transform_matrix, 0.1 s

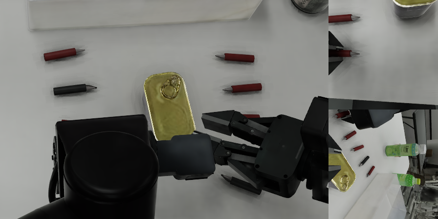R 416 -35 98, 47 78 -42, 85 -52 0, 18. L 357 110 23, -1 0 -100, -100 -6 1, 11. Camera 179 175 856, 33 -19 -93, -8 -98 17
right matrix: 0.218 0.855 0.471 0.416 0.360 -0.519 0.775 -0.035 0.907 0.001 -0.421 0.098; gripper: 0.018
left matrix: 0.058 -0.998 -0.009 0.357 -0.998 -0.058 0.002 0.110 -0.003 0.009 -1.000 0.023; gripper: 0.011

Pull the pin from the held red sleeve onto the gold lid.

right matrix: 0.218 0.854 0.472 0.413 0.359 -0.520 0.775 -0.023 0.908 0.001 -0.420 0.101
left matrix: -0.058 -0.998 0.001 0.365 -0.995 0.058 -0.076 0.109 0.076 -0.005 -0.997 0.052; gripper: 0.000
